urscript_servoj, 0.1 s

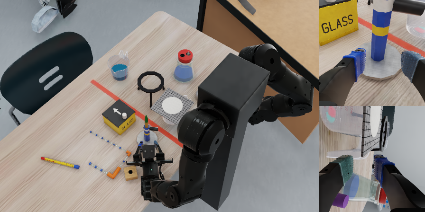R joints -40 24 -14 82 -77 -44 8, 156 -149 103, 91 32 -26, 24 9 97, 26. L joints 4 -24 22 46 10 -26 -55, 225 87 46, 65 -73 -20, -74 -67 1, 43. Camera -186 544 1206, 35 -44 -83, -78 -63 1
servoj([-0.6982, 0.4245, -0.2432, 1.4232, -1.3433, -0.7661, 0.1439]) # right
rq_move(184) # right
servoj([0.0657, -0.4108, 0.3778, 0.8113, 0.1776, -0.4611, -0.9681]) # left
rq_move(136) # left

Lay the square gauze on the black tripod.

servoj([-0.6729, 0.4156, -0.2485, 1.4170, -1.3464, -0.7448, 0.1475]) # right
servoj([0.0379, -0.3938, 0.3895, 0.7822, 0.1827, -0.4498, -0.9635]) # left
rq_move(138) # left
